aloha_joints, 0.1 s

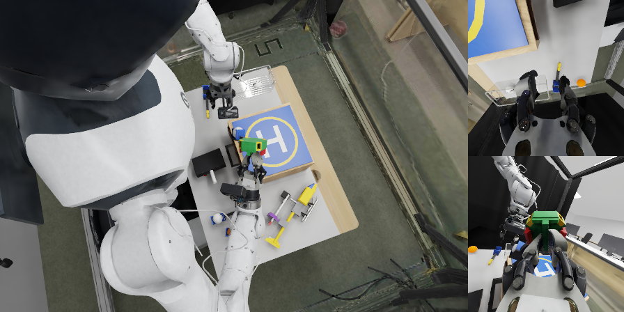R joints -68 -41 16 -86 -73 10 -72, 269 -65 304, 31 81 50, 78 -52 34, 10. L joints 9 -36 23 -118 41 -28 -51, 241 184 171, -9 -13 -99, -98 20 6, 41. Camera 145 -257 1072, 8 25 -96, 95 -32 0
[0.161, -0.623, 0.395, -2.064, 0.716, -0.483, -0.899, 0.34, -1.179, -0.719, 0.274, -1.508, -1.277, 0.181, -1.249, 0.08]

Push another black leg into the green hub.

[0.213, -0.597, 0.452, -2.086, 0.843, -0.416, -0.919, 0.30, -1.179, -0.719, 0.274, -1.508, -1.277, 0.181, -1.249, 0.00]
